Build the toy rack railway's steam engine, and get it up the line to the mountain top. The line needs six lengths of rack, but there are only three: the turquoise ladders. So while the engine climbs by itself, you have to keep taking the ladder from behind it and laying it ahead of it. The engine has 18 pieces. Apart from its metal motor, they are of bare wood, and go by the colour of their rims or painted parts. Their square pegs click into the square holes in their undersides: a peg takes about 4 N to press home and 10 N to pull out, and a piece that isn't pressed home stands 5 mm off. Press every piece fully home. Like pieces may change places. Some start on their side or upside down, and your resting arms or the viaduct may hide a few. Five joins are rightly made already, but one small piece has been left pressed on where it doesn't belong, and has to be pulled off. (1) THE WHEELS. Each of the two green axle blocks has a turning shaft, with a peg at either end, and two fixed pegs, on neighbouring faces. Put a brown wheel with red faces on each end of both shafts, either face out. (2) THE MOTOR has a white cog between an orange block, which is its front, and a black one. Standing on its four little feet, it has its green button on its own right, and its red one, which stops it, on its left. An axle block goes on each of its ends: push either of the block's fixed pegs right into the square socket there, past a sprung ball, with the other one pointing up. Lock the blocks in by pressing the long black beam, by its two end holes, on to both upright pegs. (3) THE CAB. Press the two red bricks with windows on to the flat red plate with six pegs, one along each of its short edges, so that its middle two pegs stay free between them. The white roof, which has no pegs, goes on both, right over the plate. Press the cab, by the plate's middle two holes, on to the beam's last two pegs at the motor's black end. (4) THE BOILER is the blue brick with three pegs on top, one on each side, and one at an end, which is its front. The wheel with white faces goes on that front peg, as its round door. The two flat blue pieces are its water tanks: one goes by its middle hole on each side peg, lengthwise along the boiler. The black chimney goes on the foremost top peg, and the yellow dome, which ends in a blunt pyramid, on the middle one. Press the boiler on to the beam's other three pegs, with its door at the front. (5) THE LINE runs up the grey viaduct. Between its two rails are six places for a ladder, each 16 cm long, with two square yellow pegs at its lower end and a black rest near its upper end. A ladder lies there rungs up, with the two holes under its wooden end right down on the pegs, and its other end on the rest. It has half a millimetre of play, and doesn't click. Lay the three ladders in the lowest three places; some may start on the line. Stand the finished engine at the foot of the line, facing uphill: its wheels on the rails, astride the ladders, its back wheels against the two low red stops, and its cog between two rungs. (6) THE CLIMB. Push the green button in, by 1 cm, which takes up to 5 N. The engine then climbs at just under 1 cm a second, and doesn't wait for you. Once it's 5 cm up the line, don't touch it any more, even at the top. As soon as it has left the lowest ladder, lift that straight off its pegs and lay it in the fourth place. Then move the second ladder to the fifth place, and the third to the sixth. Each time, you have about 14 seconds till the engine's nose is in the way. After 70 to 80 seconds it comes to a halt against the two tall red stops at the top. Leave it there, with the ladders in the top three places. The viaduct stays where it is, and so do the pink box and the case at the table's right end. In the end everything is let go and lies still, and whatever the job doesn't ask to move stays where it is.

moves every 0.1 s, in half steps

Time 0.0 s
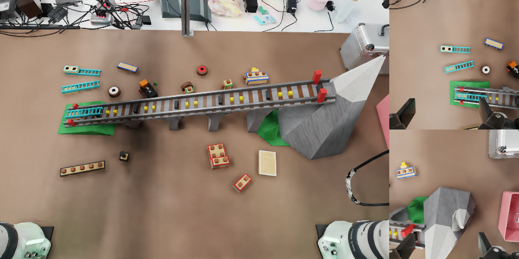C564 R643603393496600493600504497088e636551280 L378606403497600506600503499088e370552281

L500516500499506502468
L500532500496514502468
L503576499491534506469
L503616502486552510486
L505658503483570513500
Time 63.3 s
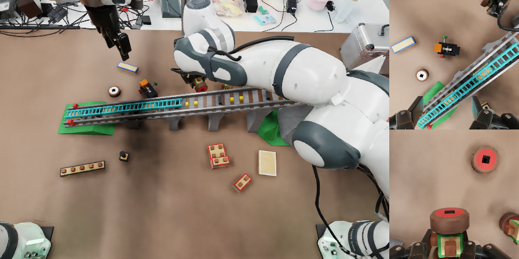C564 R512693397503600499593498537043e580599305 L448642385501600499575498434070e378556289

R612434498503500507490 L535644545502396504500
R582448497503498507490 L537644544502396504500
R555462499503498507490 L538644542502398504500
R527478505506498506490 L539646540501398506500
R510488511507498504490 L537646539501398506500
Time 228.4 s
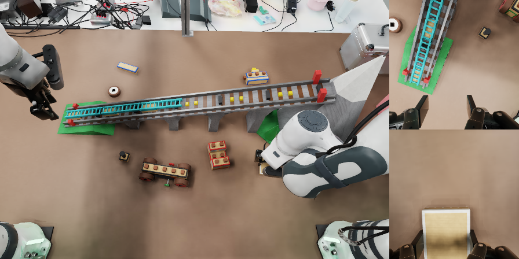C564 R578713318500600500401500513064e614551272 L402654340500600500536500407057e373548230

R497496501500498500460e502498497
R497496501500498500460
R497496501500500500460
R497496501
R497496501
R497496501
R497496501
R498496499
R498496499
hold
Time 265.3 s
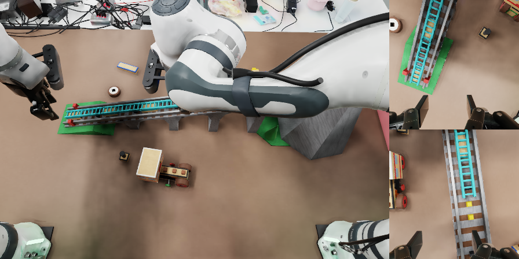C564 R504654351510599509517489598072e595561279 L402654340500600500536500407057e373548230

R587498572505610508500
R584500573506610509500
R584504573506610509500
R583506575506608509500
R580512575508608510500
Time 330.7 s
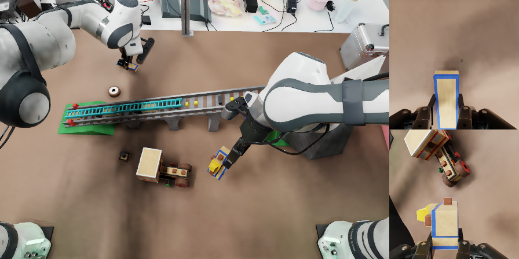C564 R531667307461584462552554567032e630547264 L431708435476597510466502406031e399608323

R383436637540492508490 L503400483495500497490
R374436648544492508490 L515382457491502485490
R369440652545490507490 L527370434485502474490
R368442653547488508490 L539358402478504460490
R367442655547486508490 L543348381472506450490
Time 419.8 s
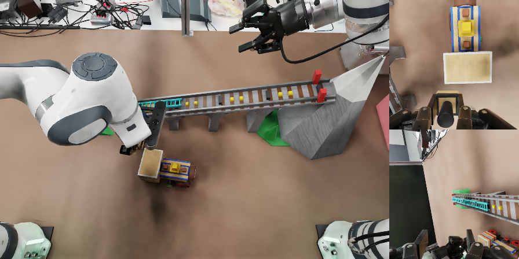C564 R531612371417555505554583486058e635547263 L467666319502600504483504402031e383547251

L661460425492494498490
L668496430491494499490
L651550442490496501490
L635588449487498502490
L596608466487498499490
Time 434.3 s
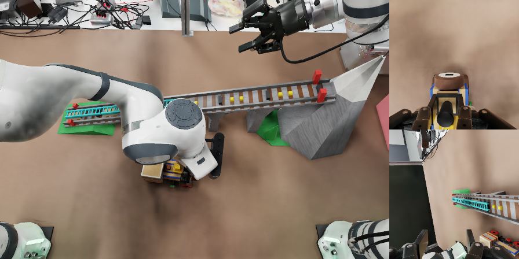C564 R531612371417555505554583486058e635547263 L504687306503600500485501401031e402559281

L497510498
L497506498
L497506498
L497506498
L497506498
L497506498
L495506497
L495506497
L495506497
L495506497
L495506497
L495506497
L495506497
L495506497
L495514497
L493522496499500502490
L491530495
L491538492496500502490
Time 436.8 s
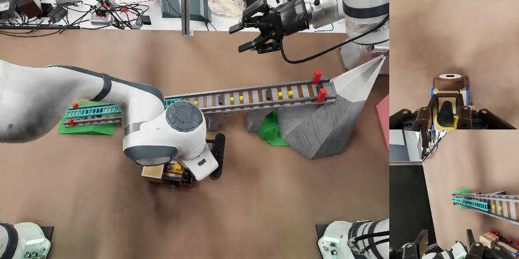C564 R531612371417555505554583486058e635547263 L505687306504600502486502401031e403559281

L489532495
L489526498496500502490
L493520500
L493520500
L491520499
L491520499
L491520499
L490520501
L490520501
L490520501
L490520501
L490520501
L490520501
L490520501
L490520501
L490520501
L496500500499500502490
L500480500500500500490
L500470500
L497460501
L494460499499500502490
L489460498498500503490
L488462497
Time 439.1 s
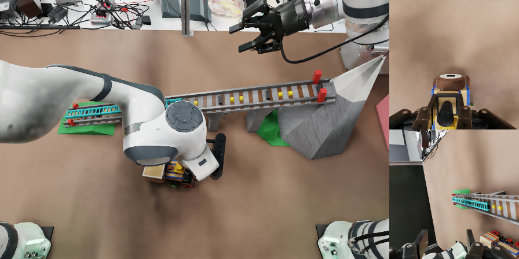C564 R531612371417555505554583486058e635547263 L505687306505600502486503401031e403559281

L486462496495500504490
L488462497
L489462495
L490464496
L491464495
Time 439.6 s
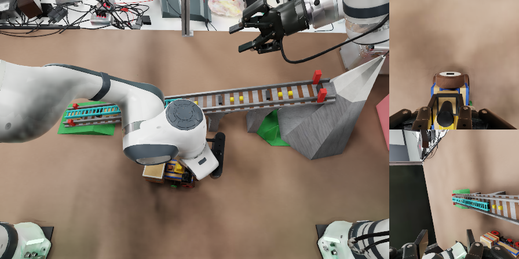C564 R531612371417555505554583486058e635547263 L504686306504600501487501401031e402559281

L492466498
L493476500
L496488500
hold
L499508497
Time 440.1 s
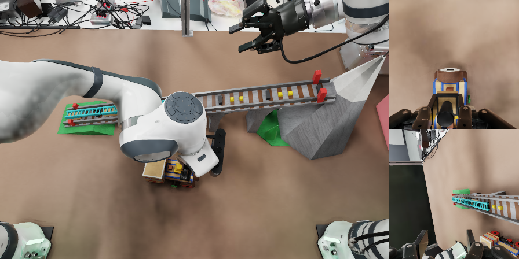C564 R531612371417555505554583486058e635547263 L504681306503600501486501401031e400557279

L499510497
L499510497
L501508498
L503506499
L504506500
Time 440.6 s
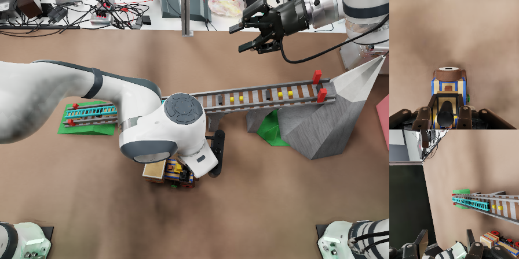C564 R531612371417555505554583486058e635547263 L503682306503600500485501401031e400557279

L504504500
L506504501
L506504501
L506504501
L505502503
L503500502
L502498504
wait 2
L503504502
L506508501
L507516500501500498490
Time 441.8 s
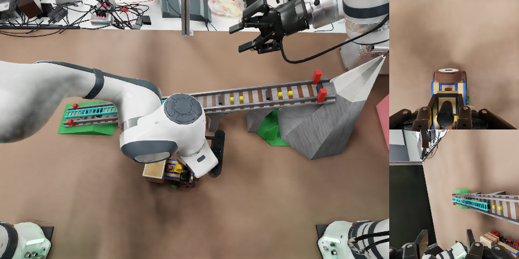C564 R531612371417555505554583486058e635547263 L504683306504600500486500401031e401557279

L507522500
L506526501
L502526501
L502524501
L499520502
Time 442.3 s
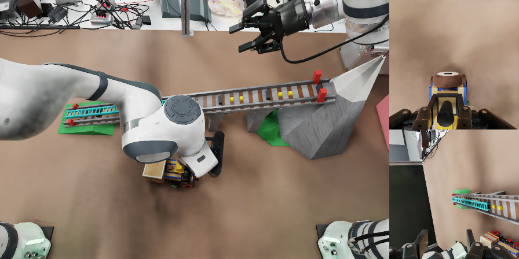C564 R531612371417555505554583486058e635547263 L504686306505600498486498401031e402559282

L502516501507500500490
L501512503507500500490
L499508502506500501490
L497508501506500501490
L496506500506500501490
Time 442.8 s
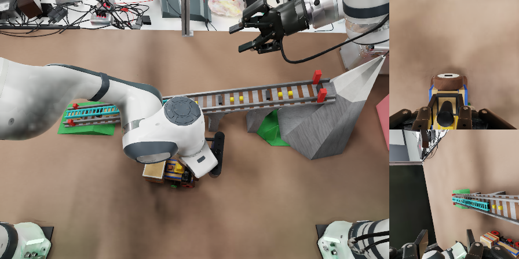C564 R531612371417555505554583486058e635547263 L505687306506600498485499401031e402559282

L496506500506500501490
L496506500
L494506499
L494506499
L494506499
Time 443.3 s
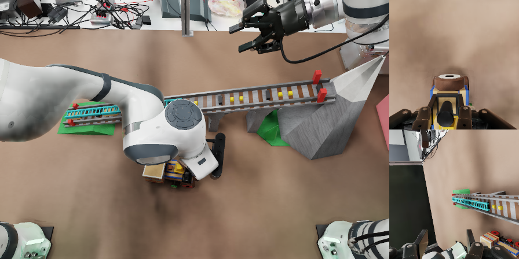C564 R531612371417555505554583486058e635547263 L505687306505600500485501401031e403559282

L494506499
L494506499
L494506499
L494506499
L494506499
L493514496
L491522495499498502490
L491530495498500503490
L491538492
L491542492
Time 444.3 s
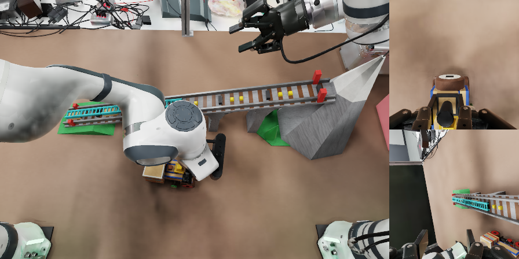C564 R531612371417555505554583486058e635547263 L506687306505600501485502401031e403559282

L489546491493500503490
L488546493493500503490
L486546492492500505490
L486546492492500505490
L485546493492500505490
L487538494493500503490
L490532496
L494526499496500502490
L496520500
L496520500
L496520500
L496520500
L496520500
L496520500
L496520500
L496520500
L496520500
L496520500
L496520500
L496520500
L496520500
L496520500
L491502499496498500490
L486482496
L488478497
L488472497
L489472495
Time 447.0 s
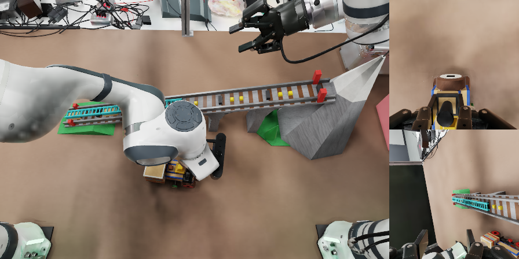C564 R531612371417555505554583486058e635547263 L506687307506600502486503401031e403559281

L488472493
L488474493
L488476493
L486480492
L486482492
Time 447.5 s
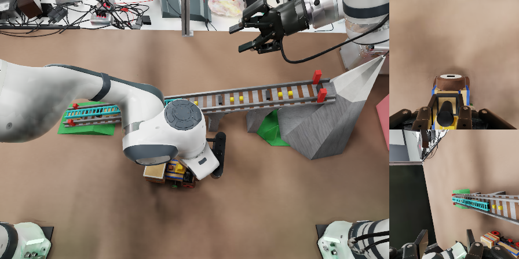C564 R531612371417555505554583486058e635547263 L506686306507600501487502401031e402559281

L487490494
L487498494
L489502495
L490506496
L494506499
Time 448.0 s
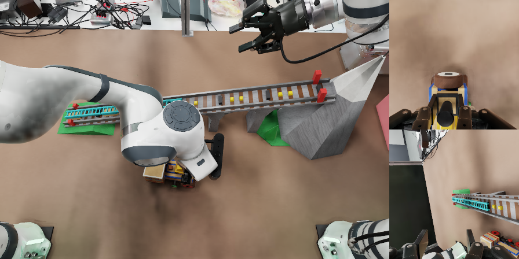C564 R531612371417555505554583486058e635547263 L505687306506600501487502401031e402559281

L497506501
L499506502
L499508502
L499508502
L498508503
L498508503
L498508503
L499508502
L497508501
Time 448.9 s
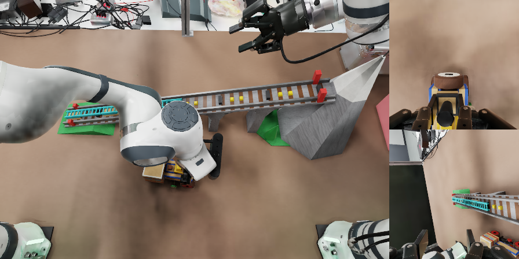C564 R531612371417555505554583486058e635547263 L504688306506600501487501401031e402559281

L500504500
hold
L506496499
L506496499
L506496499
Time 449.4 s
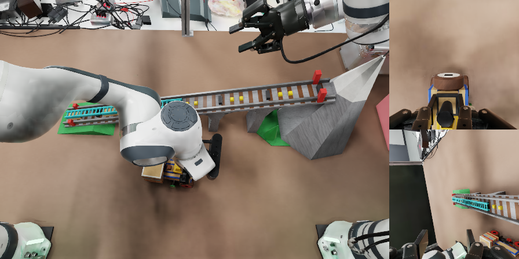C564 R531612371417555505554583486058e635547263 L504689306506600500486501401031e402559282

L506496499
L506496499
L506496499
L506496499
L504498498
L501506498
L498514496
L494522494497500501490
L490530494
L488532493497500505490
L484534492497500505490
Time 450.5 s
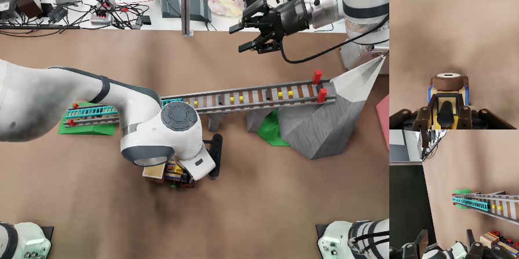C564 R531612371417555505554583486058e635547263 L504690306507600499486500401031e402560282

L485532493
L485530493
L485526493
L485526493
L489518495
L491512499501500503490
L493506500
L496500502503500502490
L496500502
L496500502
L496500502
L496500502
L496500502
L496500502
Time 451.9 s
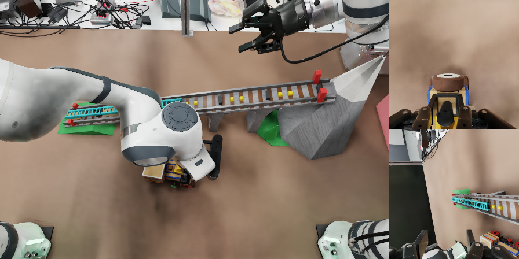C564 R531612371417555505554583486058e635547263 L504690306507600499485500401031e403560283

L496500502
L496500502
L496500502
L496500502
L493500503
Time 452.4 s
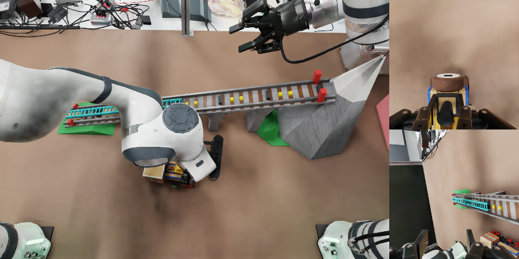C564 R531612371417555505554583486058e635547263 L505690306506600500485501401031e403560283

L493500503
L493500503
L493500503
L493500503500500500526
L496500502500500500526
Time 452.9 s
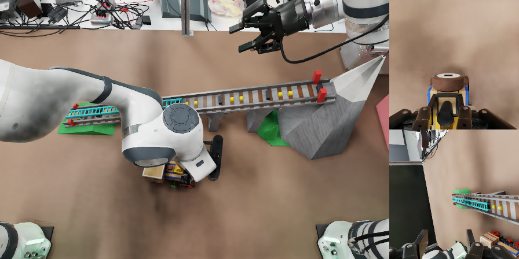C564 R531612371417555505554583486058e635547263 L504690306506600500486501401035e403560283

L496500502500500500526
L500498500501500498517
L507494497
L509492496
L509492496
L509492496
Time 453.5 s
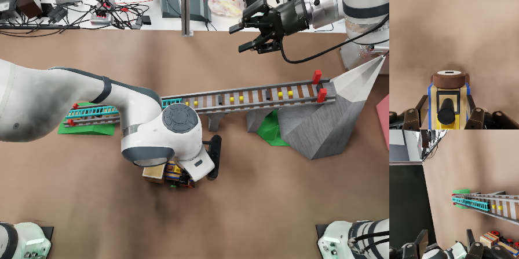C564 R531612371417555505554583486058e635547263 L503691306505600500486501401056e403560283

L507494497
L504494498
L501496498
hold
L497488501
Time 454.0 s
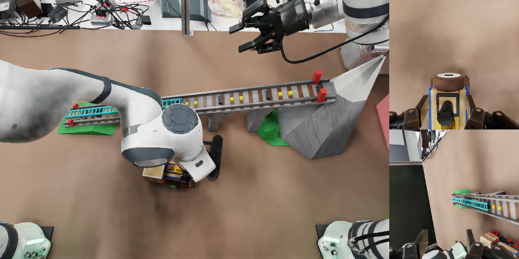C564 R531612371417555505554583486058e635547263 L504690306506600501486502401056e403560282

L497476501
L493454500
L491434499
L471432501495498504531
L454438502496500507531
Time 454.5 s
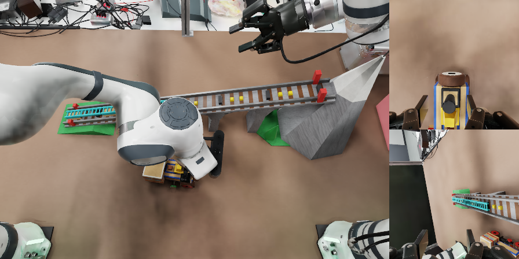C564 R531612371417555505554583486058e635547263 L505683306507600503487504401057e400557279

L429470505494502510530
L407500506494504513517
L416516502493504512500
L433520498492504509500
L459512494492504505500
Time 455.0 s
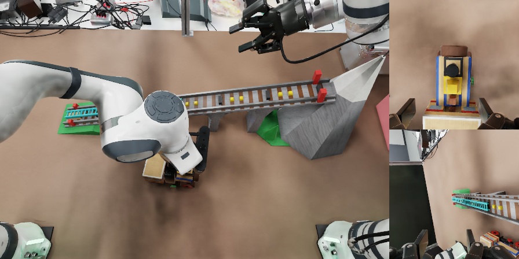C564 R531612371417555505554583486058e635547263 L492681309500600503488503401088e395553273

L479504492493506503500
L491498492493506500500
L495496492494506499500
L495494492494504499500
L495496492494504499500
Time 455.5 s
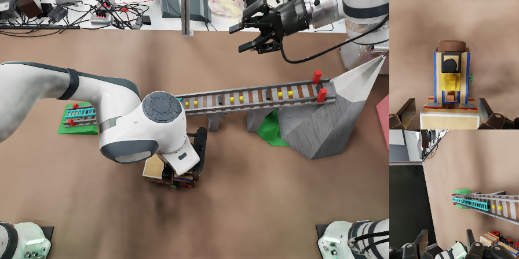C564 R531612371417555505554583486058e635547263 L491682308500600502487502401088e395553273

L496496495496504500500
L497498498
hold
hold
hold
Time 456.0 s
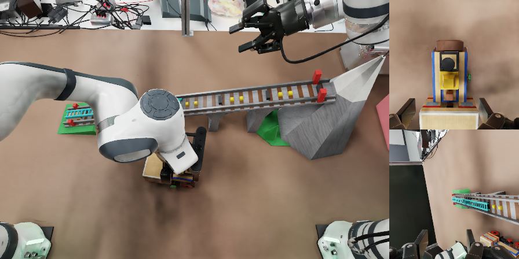C564 R531612371417555505554583486058e635547263 L490681308500600501486501401088e394552272

hold
L498516499
L500532500
L502554501
L505572503
L512586507
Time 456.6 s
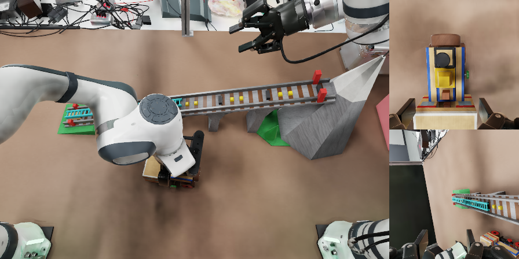C564 R531612371417555505554583486058e635547263 L488685307499600500484500401088e395553274

L517592506
L521584504
L522572502
L522554502
L521542504
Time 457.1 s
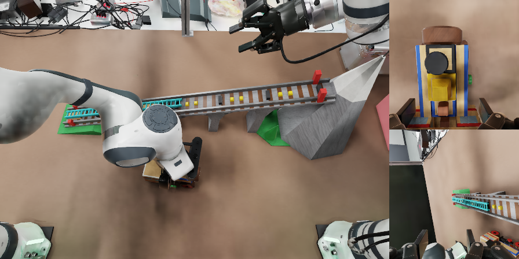C564 R531612371417555505554583486058e635547263 L487696307499600499484499401088e398557281

L522530506
L522524506
L522522506
L522522506
L521522508
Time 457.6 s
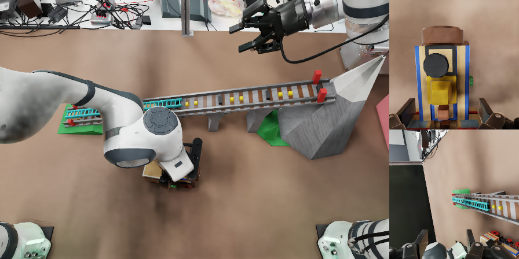C564 R531612371417555505554583486058e635547263 L488697307499600500484500401088e399558282

L520520505
L515516502500498500460
L510508504498500499460
L505502503500500500460
L500498504500500500460
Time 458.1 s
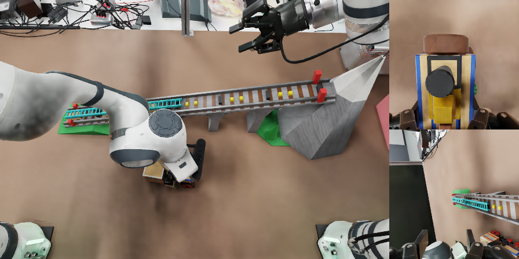C564 R531612371417555505554583486058e635547263 L491700308500600500485500401064e401560284

L494496501500500500460
L494496501500500500460
L494496501500500500460
L494496501
L494496501
L494496501
L494496501
L494496501
L494496501
L494496501
L494496501
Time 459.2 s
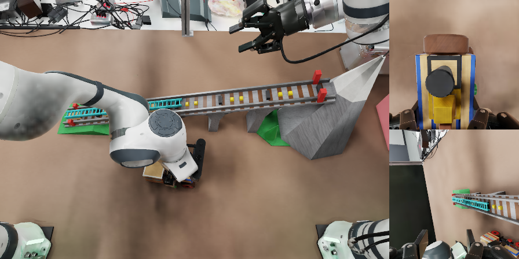C564 R531612371417555505554583486058e635547263 L491700308500600500486500401064e401560284

L496496500
L496496500
L497498501
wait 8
L503492499
L503488499
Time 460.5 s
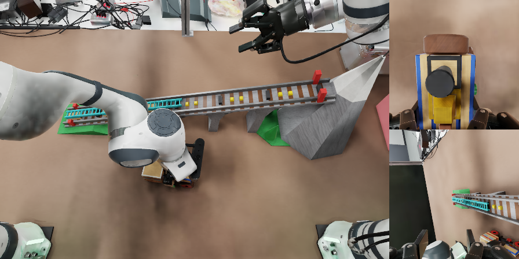C564 R531612371417555505554583486058e635547263 L490700308500600500486500401064e401560284

L503474499
L503462499
L504446498
L503434495
L499422494
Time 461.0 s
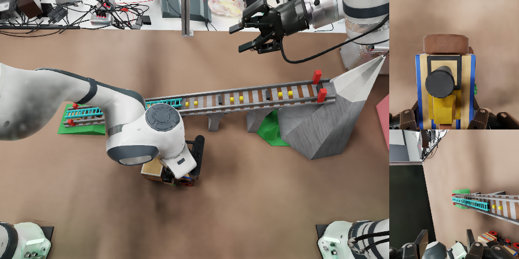C564 R531612371417555505554583486058e635547263 L490695309501600499485499401064e398558281

L495414497
L474408512
L455406527501498498490
L428412545503496495490
L408420558503496495490
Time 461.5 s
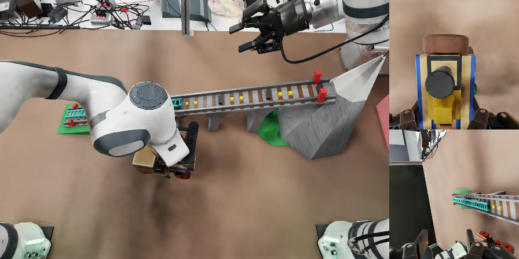C564 R531612371417555505554583486058e635547263 L484682313503600498486498401064e392552271

L392430565504494493490
L388438567504494493490
L390444568504494493490
L393448570504494493490
L398452571502494492490
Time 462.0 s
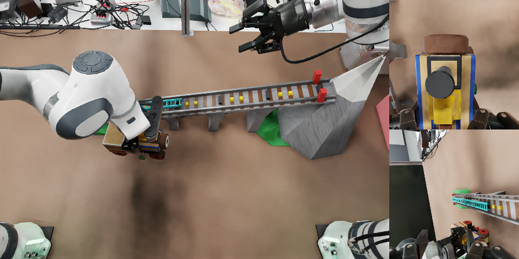C564 R531612371417555505554583486058e635547263 L462674327507600499489500401064e384547256

L400454570501494491490
L400458570500494488490
L402460571500494488490
L402464571500494488490
L402466571497494489490
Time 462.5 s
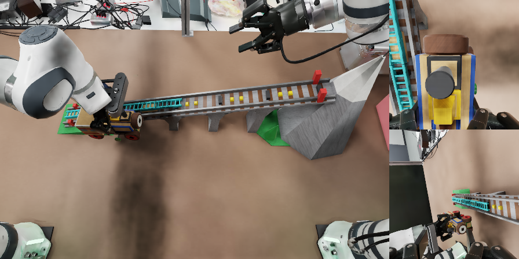C564 R531612371417555505554583486058e635547263 L440671341513599501493501400064e380546251

L405470571497496489490
L405474573497496489490
L409478575498496487490
L411484579497494486490
L418494579497494486490
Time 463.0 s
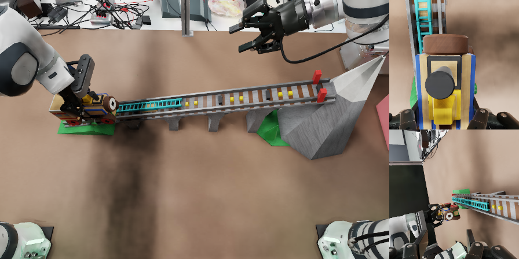C564 R531612371417555505554583486058e635547263 L418669354518598502496503400064e377546253

L426504581494496487490
L450518573494496487490
L471530567493498489490
L496532552494498491490
L511528542497500493490
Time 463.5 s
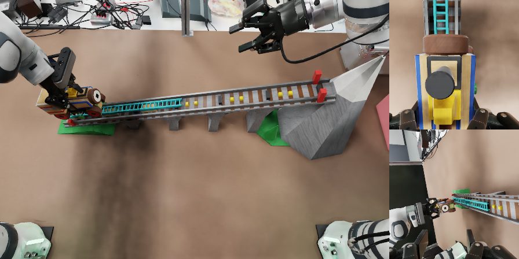C564 R531612371417555505554583486058e635547263 L406673362522598500498501400064e375546261

L521514534499500494490
L522504530499500494490
L523494528499498494490
L522492525
L522492525
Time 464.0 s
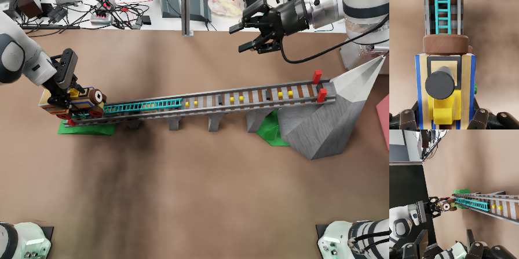C564 R531612371417555505554583486058e635547263 L406675363522598500498501400064e375547264

L521494523
L518496520
L515498514
L511500505
L506500499
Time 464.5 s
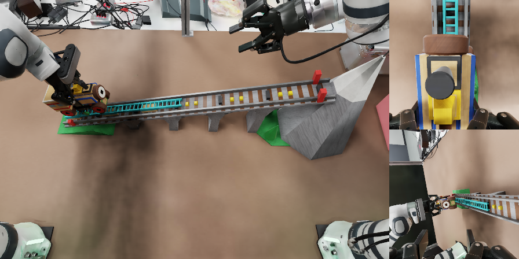C564 R531612371417555505554583486058e635547263 L409675366524597500498501400064e375547267

L500500496
L496498495
L496496495
L496496495
L498496496
